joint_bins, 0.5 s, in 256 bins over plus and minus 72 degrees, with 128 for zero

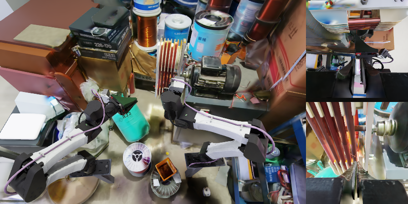R joints 57 67 49 3 67 18, 294 -141 771, 98 -20 -10, -20 -98 -7, 1. L joints -35 55 28 26 13 -94, 239 51 769, 66 -75 -3, 8 3 100, 14. Camera -195 -12 1396, 55 -4 -83, -7 -100 0

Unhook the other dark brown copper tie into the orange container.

131 126 128 125 128 129 0 128 128 128 128 128 128 40
